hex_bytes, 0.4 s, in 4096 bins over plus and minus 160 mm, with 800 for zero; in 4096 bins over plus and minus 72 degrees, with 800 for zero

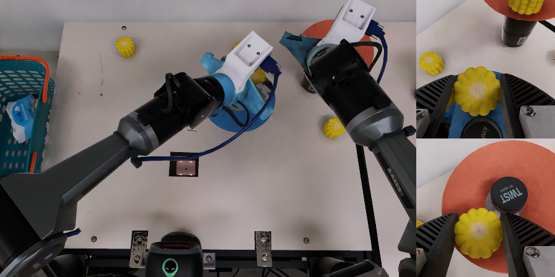R 224 527 329, 24 76 60, 88 9 -47, 42. L 94 548 286, 53 68 51, 69 0 -73, 41. Camera 841, -1 96 27, 100 1 0

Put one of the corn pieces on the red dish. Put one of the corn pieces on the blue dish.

7F58108177FB8078046868017FE7FD8087FE7FB675
